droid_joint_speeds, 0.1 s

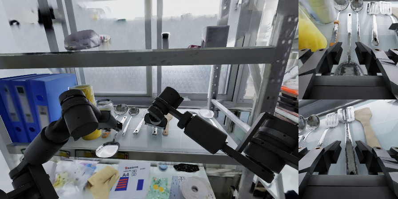R joints -4 111 40 -42 12 79 66, 751 -13 27, 80 -1 -59, -18 -96 -22, 34. L joints -153 -98 142 -104 -11 119 -57, 650 193 70, 72 -1 -69, -2 -100 0, 32. Torso joints 124. Base. Camera 106 1 403, 95 3 -32, 2 -100 -2

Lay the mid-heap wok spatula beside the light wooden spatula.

[0.00, 0.00, 0.00, -0.03, 0.00, 0.00, 0.00, 0.54, -0.01, -0.01, 0.01, 0.00, 0.00, 0.00, 0.00, 0.60, 0.000, 0.000, 0.000, 0.00]
